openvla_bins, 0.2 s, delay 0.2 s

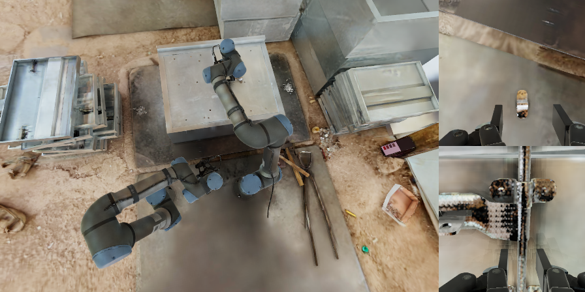R 85 -449 1283, 14 21 97, -17 -96 24, 27. L -94 160 1202, -25 -3 97, 86 -47 21, 48. Camera 1374, 5 -31 -95

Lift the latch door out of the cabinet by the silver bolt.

128 128 129 128 128 128 77 128 128 128 128 128 128 140
